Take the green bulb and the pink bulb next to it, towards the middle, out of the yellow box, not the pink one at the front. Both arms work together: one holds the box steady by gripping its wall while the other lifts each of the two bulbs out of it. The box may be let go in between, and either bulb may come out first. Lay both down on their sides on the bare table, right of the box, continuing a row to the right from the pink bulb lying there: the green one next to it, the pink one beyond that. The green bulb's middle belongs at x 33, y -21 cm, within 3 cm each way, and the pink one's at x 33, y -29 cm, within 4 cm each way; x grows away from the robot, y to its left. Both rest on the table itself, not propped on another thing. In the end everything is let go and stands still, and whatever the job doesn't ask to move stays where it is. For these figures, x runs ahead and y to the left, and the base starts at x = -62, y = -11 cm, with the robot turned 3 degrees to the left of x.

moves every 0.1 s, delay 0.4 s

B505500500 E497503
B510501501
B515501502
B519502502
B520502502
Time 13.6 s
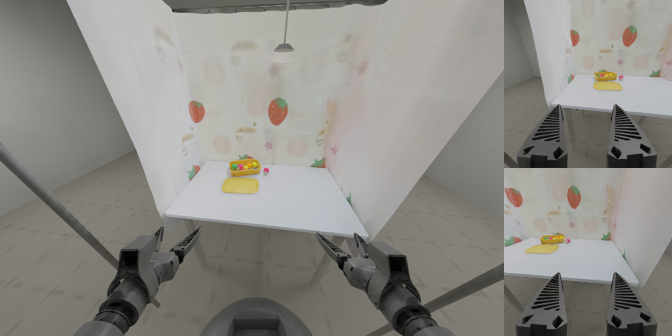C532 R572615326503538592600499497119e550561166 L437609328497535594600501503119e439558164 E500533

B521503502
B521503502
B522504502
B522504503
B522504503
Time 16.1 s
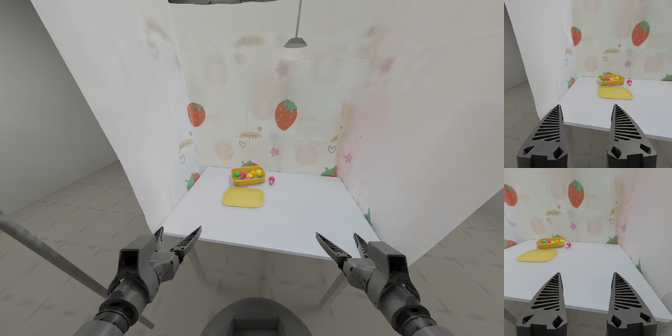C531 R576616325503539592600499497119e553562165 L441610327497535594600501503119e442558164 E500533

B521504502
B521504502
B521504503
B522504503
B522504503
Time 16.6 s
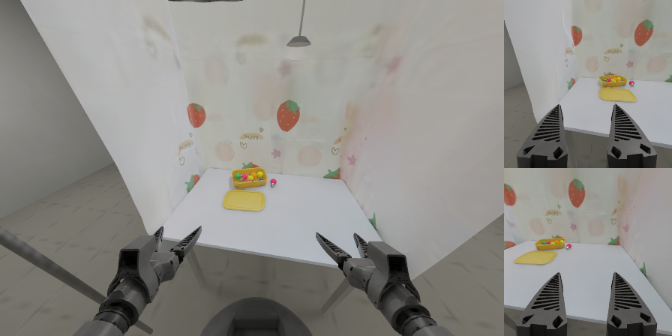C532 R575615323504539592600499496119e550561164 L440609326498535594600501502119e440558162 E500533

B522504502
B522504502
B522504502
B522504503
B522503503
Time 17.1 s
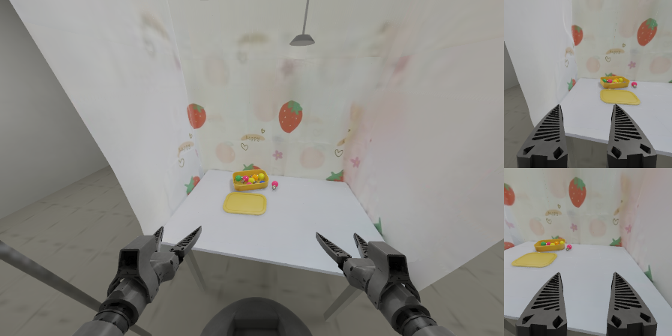C531 R573615323503539592600499497119e550561164 L439609326498535594600501502119e439558162 E500533

B522503503
B522503503
B522504503
B522504502
B522504502
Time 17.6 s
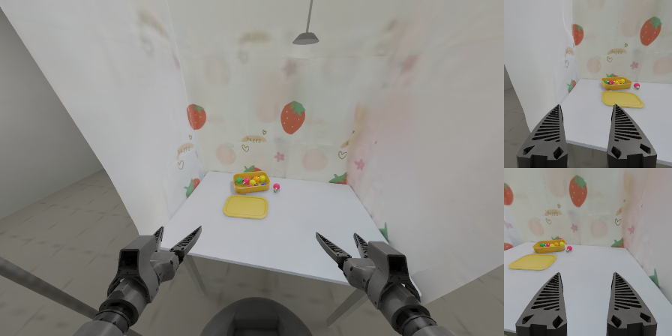C532 R573615322502539592600499498119e551561162 L438609324497535594600501503119e440557160 E500533

B522504502
B522504503
B521504503
B521504503
B521504502
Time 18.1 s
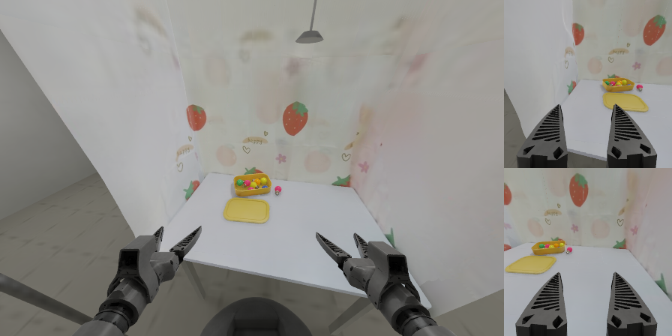C531 R570618329503539592600499497119e547564169 L435612331498535594600501502119e436561167 E500533

B522504502
B522504502
B522504503
B522504503
B522504503
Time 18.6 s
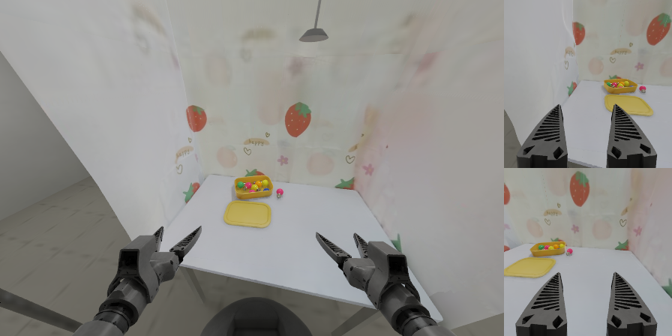C532 R570615325503539592600499498119e548561165 L435609327497535594600501503119e437557163 E500533

B522504502
B522504502
B522504503
B522504503
B522504503
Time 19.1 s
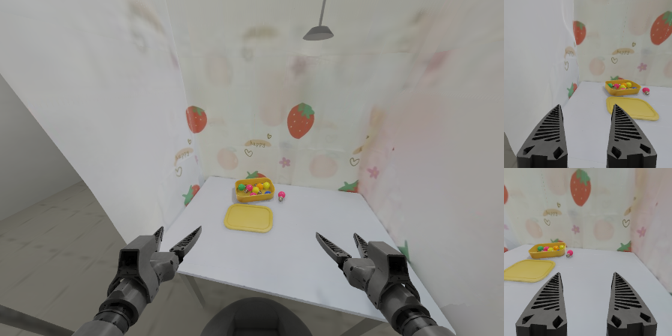C532 R575614321503539592600499497119e552560161 L440608323497535594600501503119e441557159 E500533

B522504502
B522504502
B522504503
B522504503
B522504503
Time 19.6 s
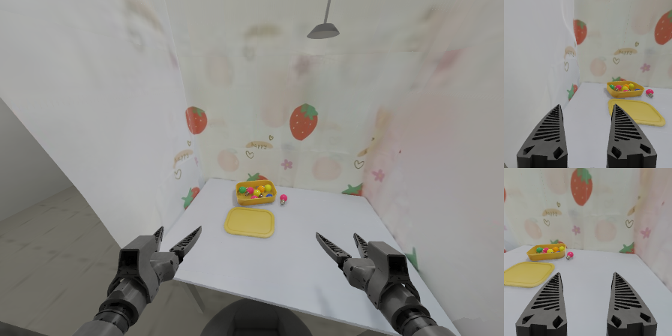C532 R572616326503539592600499498119e549562167 L437610328497535594600501503119e439559164 E500533

B522504502
B522503502
B522503502
B522504503
B522504503
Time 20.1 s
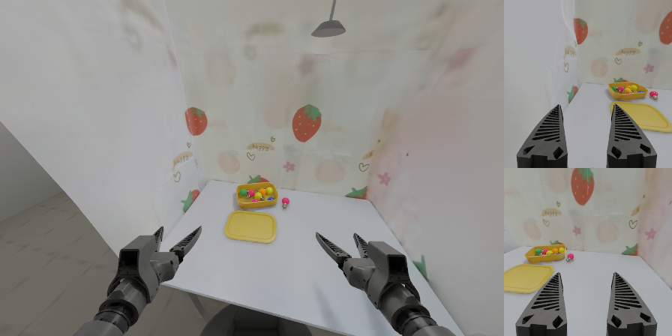C531 R575616324503539592600499497119e552562164 L440610326497535594600501503119e442559162 E500533

B521504503
B521504502
B521504502
B522504502
B522504503
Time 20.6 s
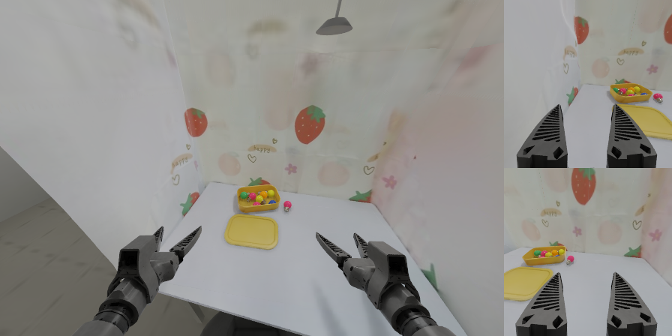C531 R574616328502539592600499498119e553562168 L439610329496535594600501503119e442559165 E500533

B522504503
B522504503
B522504502
B522504502
B522504503
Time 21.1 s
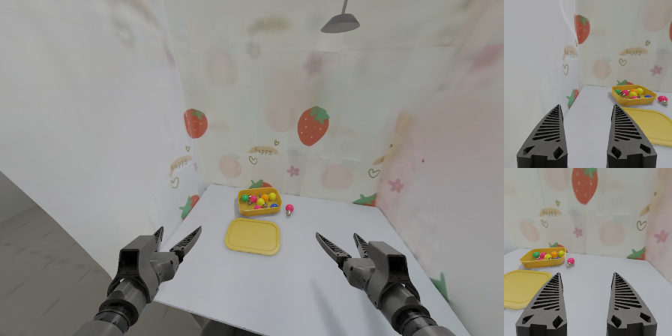C532 R574617328503539592600499498119e551563168 L439610329497535594600501503119e441559165 E500533

B522504503
B522503503
B522503502
B522503502
B522504503
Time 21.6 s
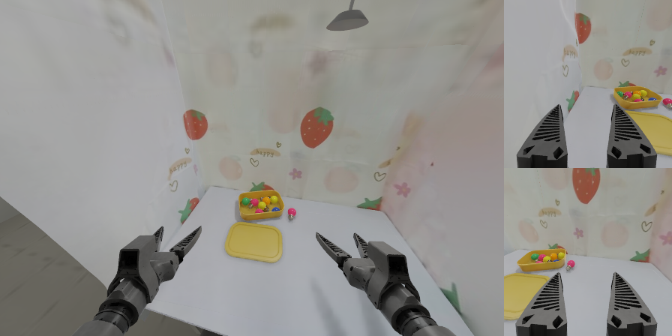C531 R576618327502539592600499498119e554564167 L441612328497535594600501503119e443561164 E500533

B522504503
B522504503
B522504503
B517503502
B512503501
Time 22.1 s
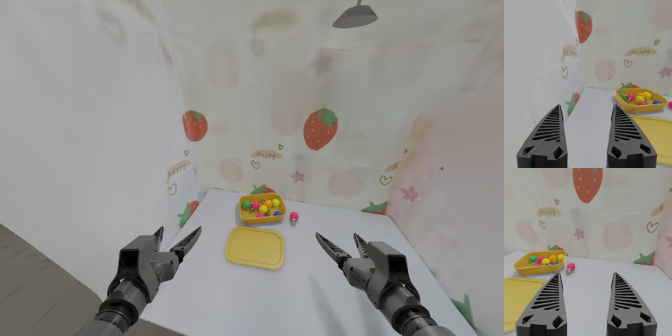C531 R575616328502539592600499498119e553562168 L440610329497535594600501503119e443558165 E500533

B507503500
hold
hold
hold
hold
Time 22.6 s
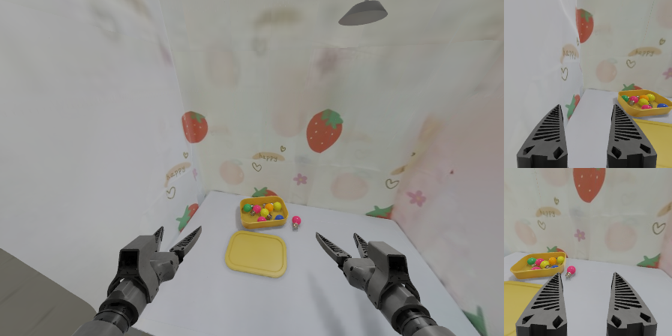C531 R572612325503539592600499498119e550559165 L437606327497535594600501503119e439555163 E500533

R493501505499494499460 L506502504499500500460
R486503510497488498460 L511505509498499499460
R480502515497484498460 L516505515498499499460
R477501517497483498476 L518506518497499500460
R476501518497482497485 L519506519497499500464
R476501518497481497500 L520506520497499499489
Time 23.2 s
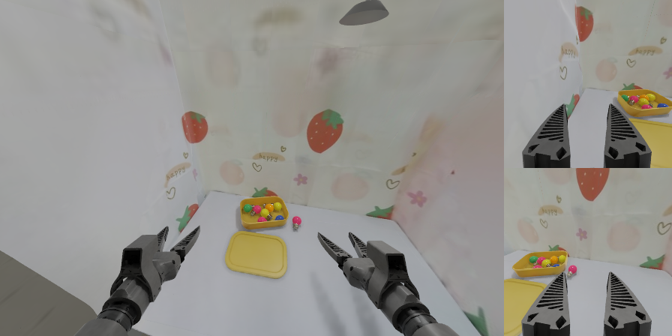C531 R571614326498540592600498503086e553562166 L439608327497537593600500503087e439558164 E500533

R476502519497481497500 L520506521497499499500
R476503519497482497500 L520505521497499500500
R475502521497482496500 L520506521497499500500
R474503522497482495500e552521558 L520507521497499499500
R473503524497482494500 L519507522497499499500
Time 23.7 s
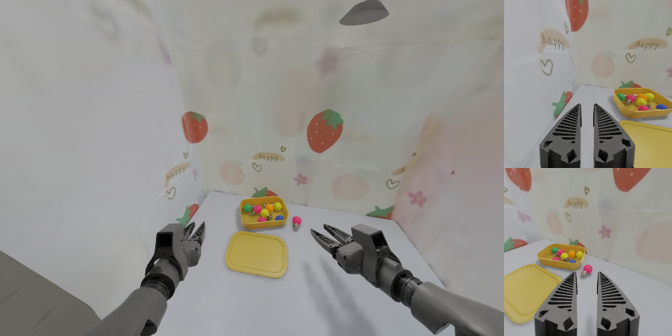C531 R560616333473547584594495534050e572579179 L449613335496543590600498505029e439575174 E500533

R471504525497482493500 L519507522497499499500
R469503527497483492500 L519507521497498499500
R469502529497484491500 L520508521496498499500
R470501532497484491500 L520508521496499499500
R471500535498484490500 L520507521497499499500
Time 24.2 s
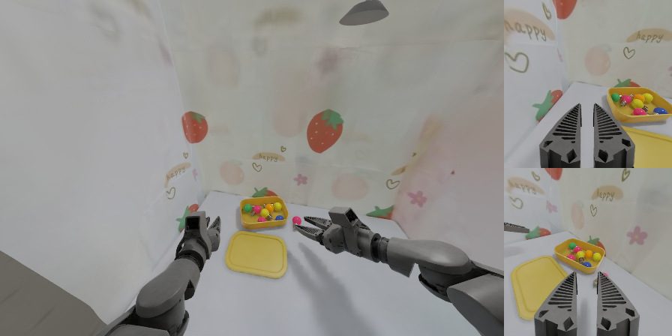C531 R546619342452556568578493562050e595590206 L460617345496549587600497506029e445592192 E500533

R470499538499485489500 L520507521497498499500
R470496540499486489500 L521508521496498499500
R469493545500487489500 L521507520496499499500
R468491549501487488500 L521507520497499499500
R464489548500487489500e473466581 L519507518497499499500
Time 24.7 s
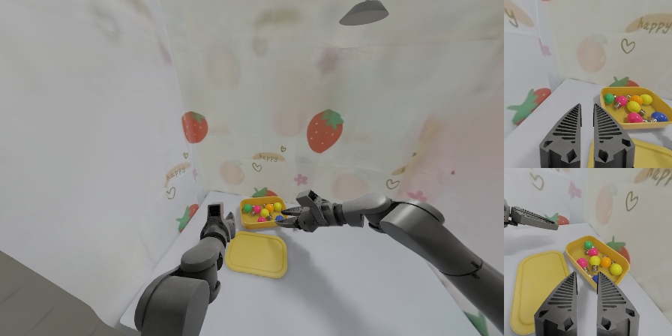C531 R527625353443569545555490583050e607589246 L471622355495555584600496509029e455601210 E500533

R462487547500487490500 L517506516497499499500e510502525
R467486542501489492500 L513504513e505502521
R469487533501491494500 L511503510499499499500
R481491518501495497500 L506501506
R490492508 L503498503e500501506
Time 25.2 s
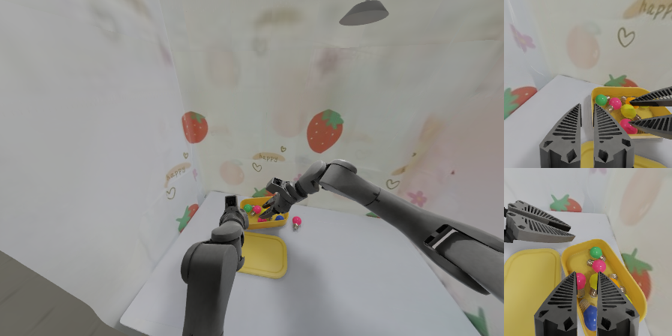C531 R509632368450583525529488595050e601578285 L481626364494560580599495511029e465603224 E500533

R497497502 L501499502
hold
hold
hold
hold
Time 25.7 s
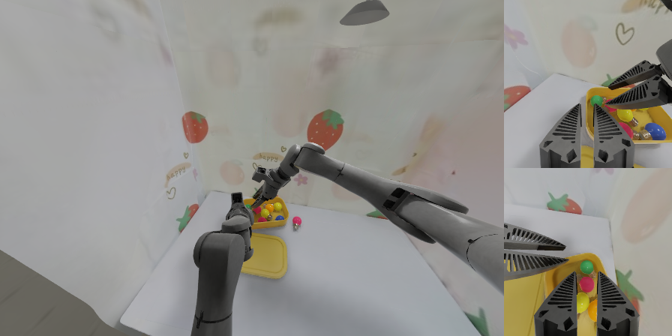C531 R500629378454586521519486597050e590569301 L485628367494562578599494512029e467604230 E500533

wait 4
R496506501500500498500 L500509504500501500500
R492513503500500495500 L500518508
R489514504499500494500 L501520510
R489512506500500494500 L502519511e485504507
R490513506 L502514508e484504508
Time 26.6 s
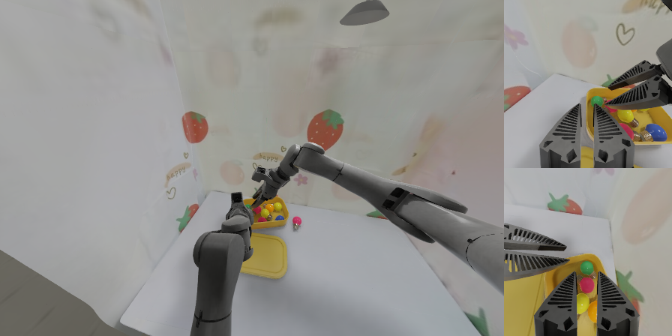C531 R500629378455587521518486597050e589569301 L485628367494562579599494512029e466604230 E500533

R491515505 L498509506
R493515504 L499505504
R493516501 L500503502
R494514502 L501501501500501500495e491502505
R495512501 L501501500500501500495e489502505
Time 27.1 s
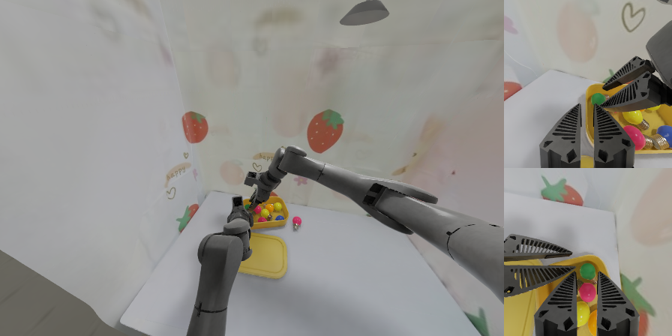C531 R495636380462590520516485598050e581568305 L485637371495562578599494511029e461605232 E500533

R496509500 L500499501500501500491
R497508500 L500499501500500500491
R499505500 L500499500500500500491
R500503499 L500500499500500500492e494501503
R500503500500500500495 L500500499500500500494e494501503
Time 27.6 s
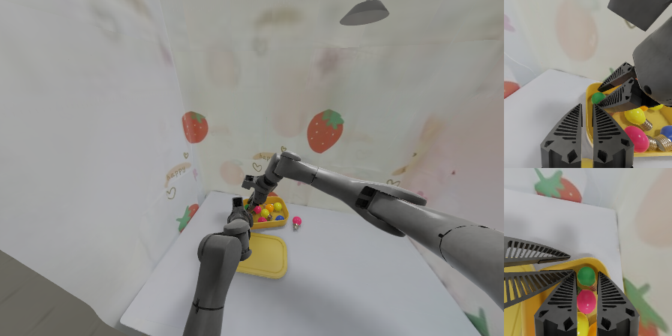C531 R493642382462590520517485597050e578570304 L485638372495562578599494511023e458606233 E500533

R500503500500500500495 L500499501500500501495
R500502499500500500491 L501499501500500500495
R500502499500500500491
R501501500500500500491
R501501500499500500495
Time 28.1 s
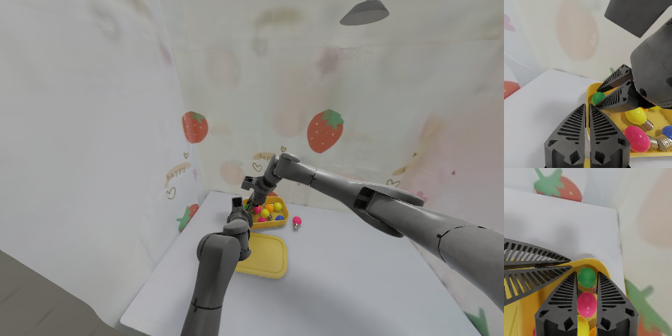C531 R492643382462590520516485598046e577571304 L485638372495562578599494511005e456606233 E500533

R500501500499500500495 L500501500500500500506
R501491500500500500495
R502481500500500500506
R504473502
R505472503
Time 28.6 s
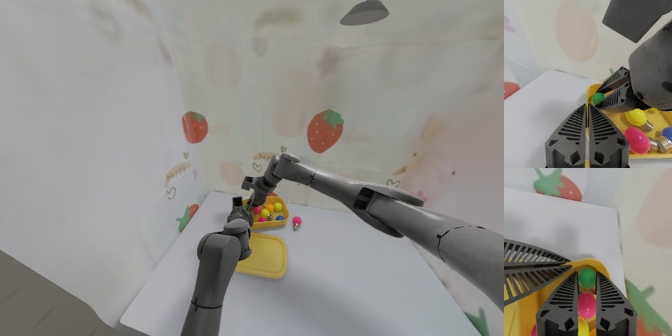C531 R492644382462590520516485598043e577571304 L485638372495562578599494511003e456606234 E500533

R504474504 Le491501504
R502483503 Le489501505
R503486502
R503486500
R503486501
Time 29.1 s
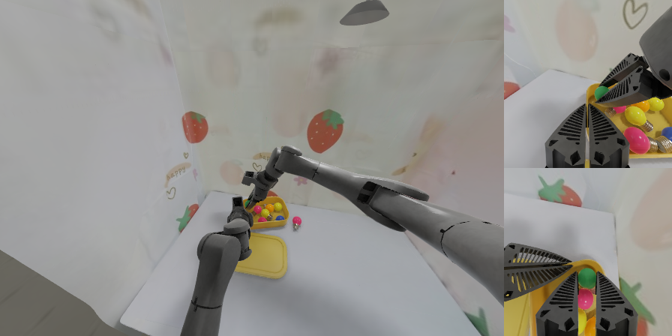C531 R493636382462590520516485598043e578567306 L485638372495562578599494511003e456606234 E500533

R503488501
R502489501 Le491501504
R502490500 Le490501504
R502491500
R502491500
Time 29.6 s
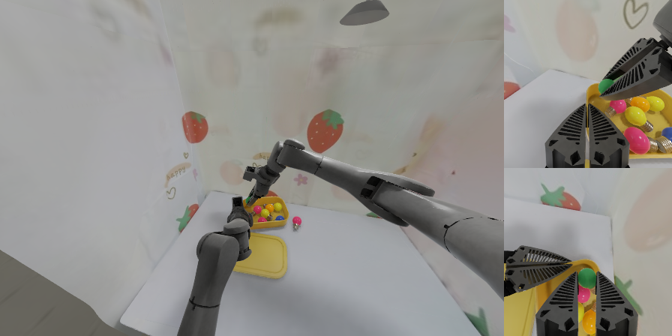C531 R495630382462590520516485598043e580565307 L485638372495562579599494511003e454607235 E500533

R501491501
R501493501
R500495500
R500496500
R500496500
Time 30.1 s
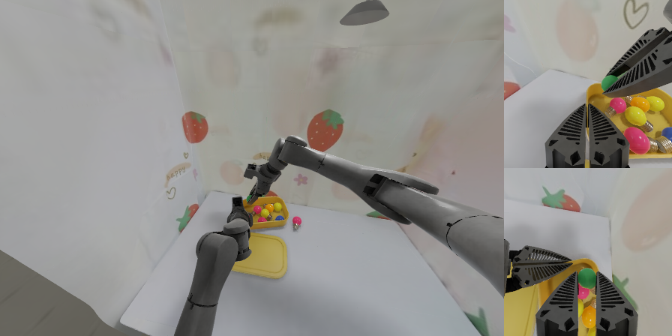C531 R496627382462590520516485598043e581563308 L485638372495562579599494511003e452607236 E500533

R500496500
R499496500
R500497500
hold
hold
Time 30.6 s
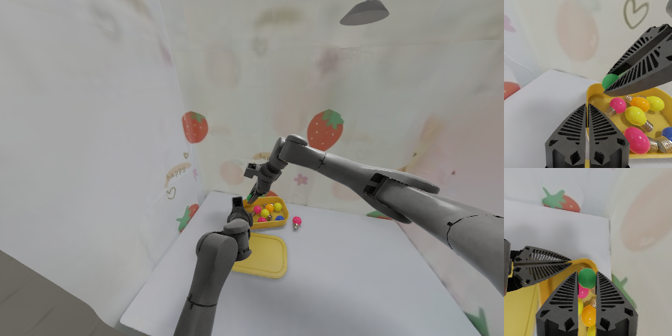C531 R496627382462590520516485598043e581563308 L485638372495562578599494511003e451607236 E500533

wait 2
R516499494500502500500
R533499487500505500500
R548503482500507500500
R555505479499508499500
R558506478499508499500
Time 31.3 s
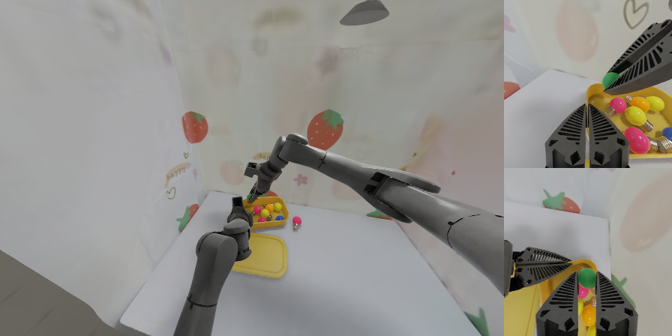C531 R496625382462590520516485597043e583563307 L485638372495562578599494511003e451607236 E500533

R557505478499508499500
R558507477499508499500
R558507477499508499500
R558508476499508499500
R558508475499508499500
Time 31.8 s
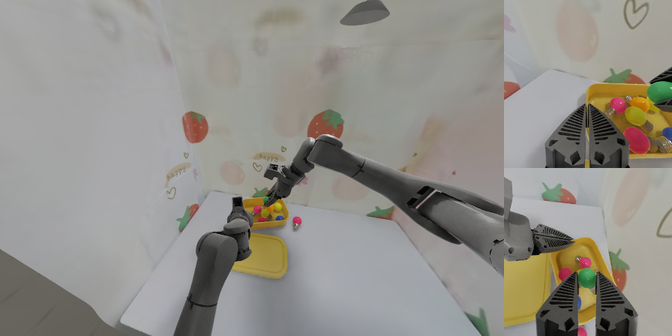C531 R519623374463590525528485595043e600565297 L485638372495562578599494511003e451607236 E500533

R557512474498508499500
R557516474498508498500
R547528477498506498500
R538539478498505499500
R522543483498503499500
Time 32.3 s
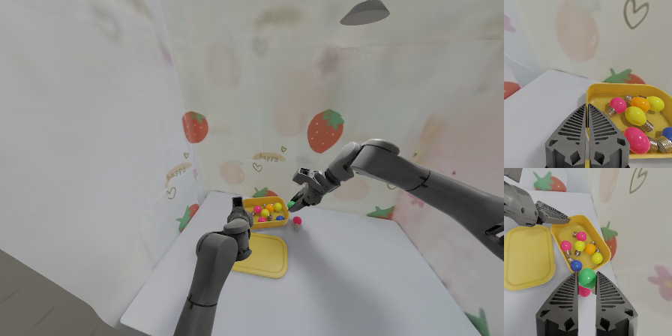C531 R547621364466589530541485590043e617564278 L485638372495562578599494511003e451607236 E500533

R512547487497501499500
R504533494
R502521498
R500514499
R500511499e495513497
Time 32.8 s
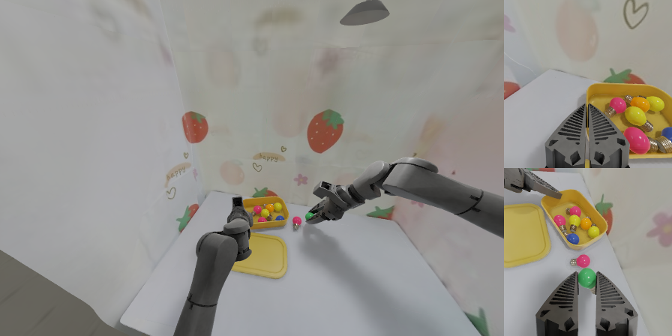C531 R565633357470590533549485586043e626561260 L485638372495562578599494511003e451607236 E500533

R500508500500500500514e494513497
R498508496499500500513
R500505498500500500508
R500503499
R501494498
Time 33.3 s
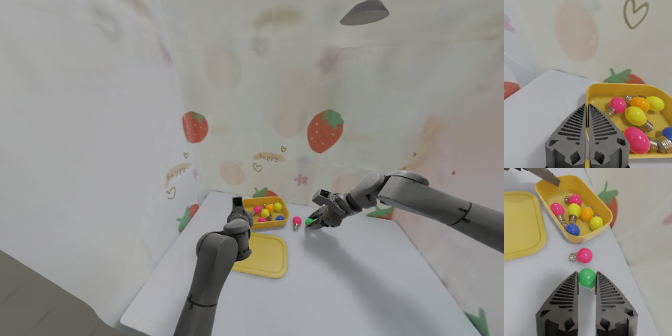C531 R566641356471590532549485586045e625565257 L485638372495562578599494511003e451607236 E500533

R503484497
R505476494
R506472491e504491500
R507473491e503493500
R505478490
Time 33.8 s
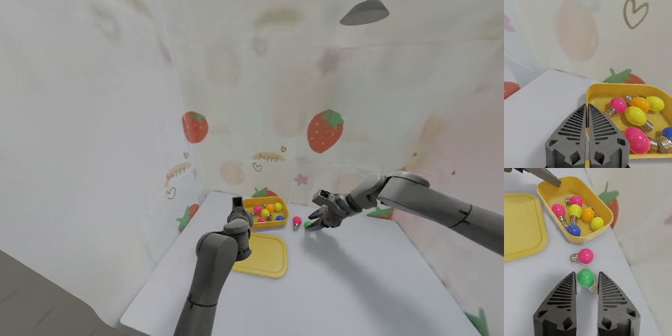C531 R566639356470590533549485586054e625566256 L485638372495562578599494511003e451607236 E500533

R503489493
R502499496
R500503497
R500503498
R500503499
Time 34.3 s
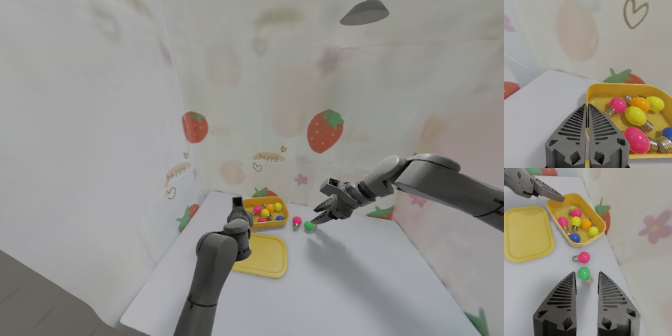C531 R568624354470590533549485586054e627561256 L485638372495562578599494511003e451607236 E500533

R500502499
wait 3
R485499506498496498496
R470497513497493497500
R459481531500490495500e478502563
R451473540501488495500e471496572
R446473541500488495500e466487574
R445474541501488495500
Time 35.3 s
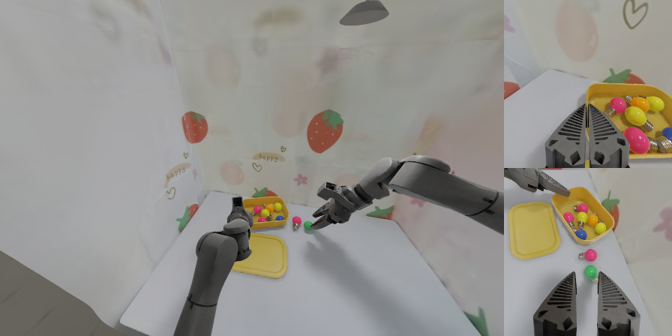C531 R565629350471592526546490588052e625560261 L485638372495562579599494511003e451607236 E500533

R447476540501488495500
R448484533499488495500
R447488531498488496500
R446492529498487496500e450470544
R447496526498487495500e446469538
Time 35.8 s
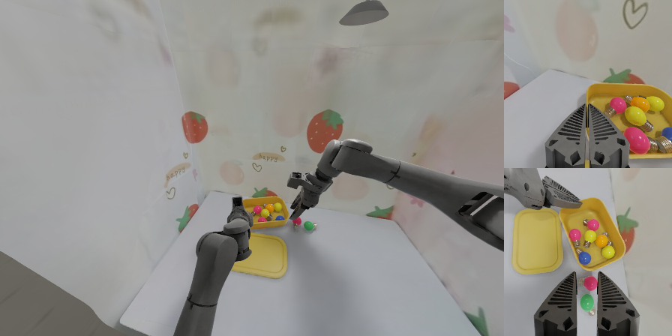C531 R543627361476596514526492596050e610558291 L485638372495562579599494511003e451607236 E500533

R449493531500488495500
R455496523499490496500
R464500516498492497500
R480499509499495498500e473488508
R491498504e491490504
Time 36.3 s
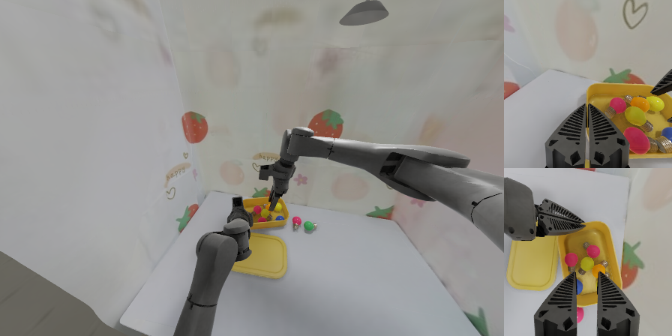C531 R519627373484599503506498600050e587548312 L485638372495562579599494511003e451607236 E500533

R497495506
R498497503
R499499502
R499499502
hold
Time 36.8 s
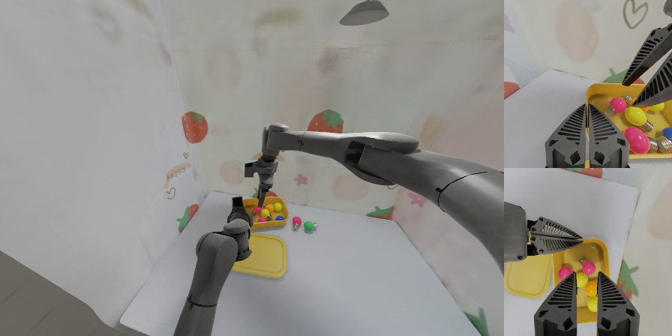C531 R508627378488599499497501600050e570543317 L485638372495562579599494511003e451607236 E500533

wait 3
R499507500
R499514499
R499519498
R500521498e501500500
R499522498e500498500
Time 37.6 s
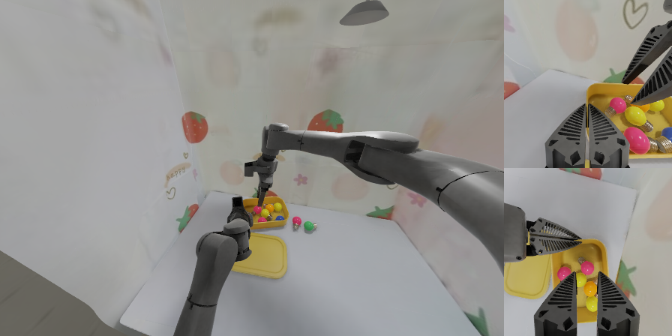C531 R507627379488599500496500600050e570543317 L485638372495562579599494511003e451607236 E500533

R498515504
R497514502
R498517498
R499516498
R500514498e499500500
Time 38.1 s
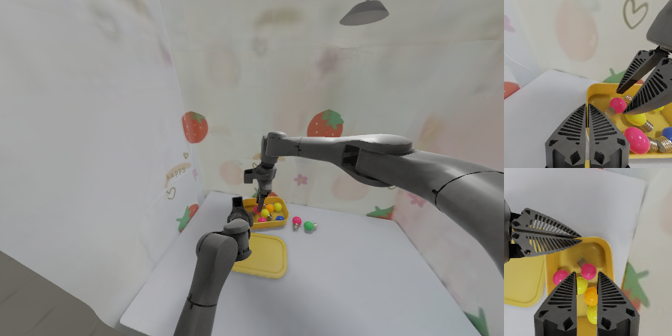C531 R507636378488599499496500600050e569544317 L485638372495562579599494511003e451607236 E500533

R500511499e500497501
R499503503
R499500502
hold
R500501500500500500495
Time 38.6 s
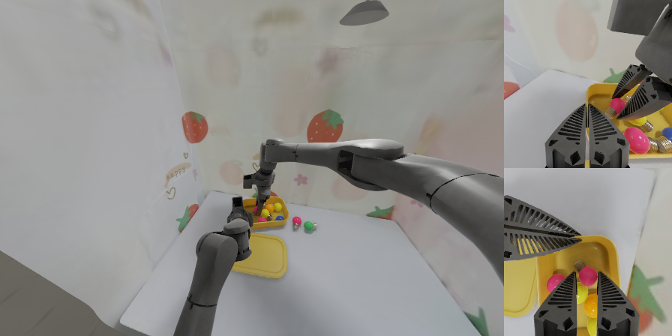C531 R506643378488599499496501600050e568547317 L485638372495562579599494511003e451607236 E500533

R500501500500500500495
R500501500500500500491
R501501500500500500491
R501501500500500500491
R500500500500500500491
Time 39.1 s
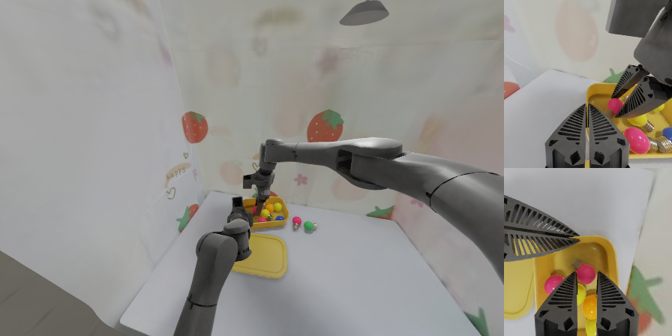C531 R506644378488599499496500600047e567546317 L485638372495562579599494511003e451607236 E500533

R500500500500500500495
R500500500500500500495
R501491501500500500495
R501481501500500500506
R502470502
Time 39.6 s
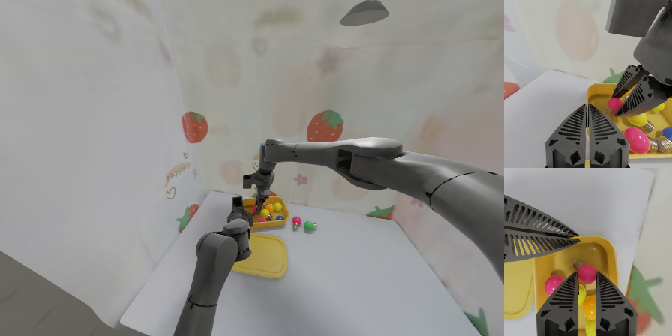C531 R506644379488599500496500600042e568546317 L485638372495562579599494511003e451607236 E500533

R503465503
R506463503
R508464502e511470503
R506477502e508478502
R503488507
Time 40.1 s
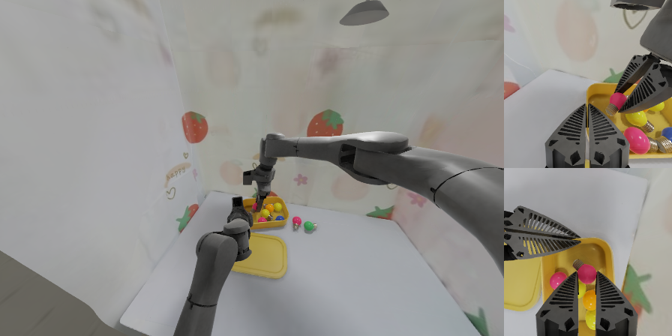C531 R506636379488599499495500600042e569542318 L485638372495562579599494511003e451607236 E500533

R499496502
R499497501
R499498501
R500498501
hold
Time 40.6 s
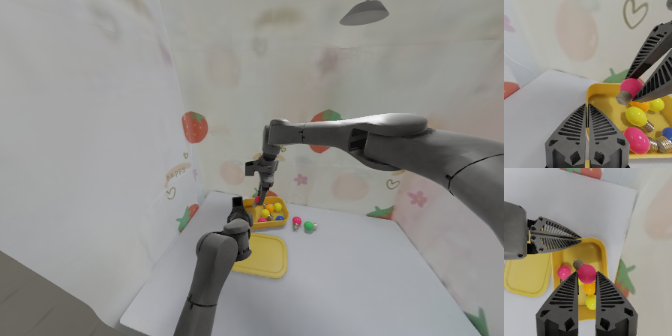C531 R508626379488599499496500600042e572534319 L485638372495562579599494511003e451607236 E500533

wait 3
R517500495500505500500
R535500489500509500500
R550499487500513500500
R556498485500515500500
R560499484500516500500
R560499484500516500500
R560500483500515500500
